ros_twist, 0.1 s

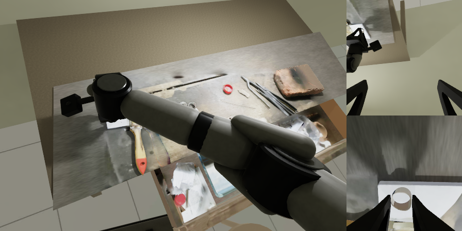R 508 39 25, -1 0 -100, 100 7 -1, 25. L 282 244 336, 58 1 -82, 1 100 3, 89. Camera 248 45 579, 38 -29 -88, -22 -95 22

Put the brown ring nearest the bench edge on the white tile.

right_twist: {linear: {x: 0.000, y: 0.000, z: 0.000}, angular: {x: 0.00, y: -0.01, z: 0.03}}
right_gripper: {position: 0.036}
left_twist: {linear: {x: 0.000, y: 0.000, z: 0.000}, angular: {x: 0.00, y: 0.00, z: 0.00}}
left_gripper: {position: 0.089}
